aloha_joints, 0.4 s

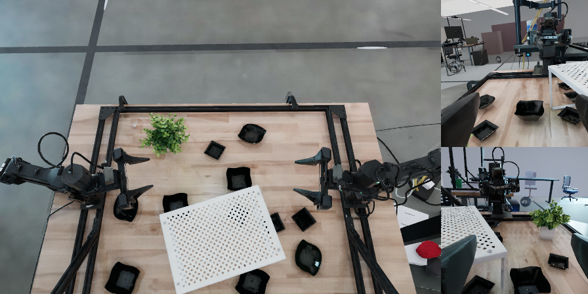R joints 15 7 5 1 23 -3, 3 -220 229, 13 99 0, 99 -13 6, 80. L joints -14 -1 -1 2 -25 8, 19 226 213, 20 -98 5, -97 -21 -11, 80. Camera -292 2 1054, 43 1 -90, 0 -100 -1
[-0.245, -0.014, -0.009, 0.030, -0.442, 0.131, 1.00, 0.262, 0.131, 0.095, 0.022, 0.393, -0.056, 1.00]

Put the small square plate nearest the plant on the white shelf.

[-0.245, -0.014, -0.009, 0.030, -0.442, 0.131, 1.00, 0.191, 0.427, 0.321, -0.064, 0.363, -0.024, 1.00]
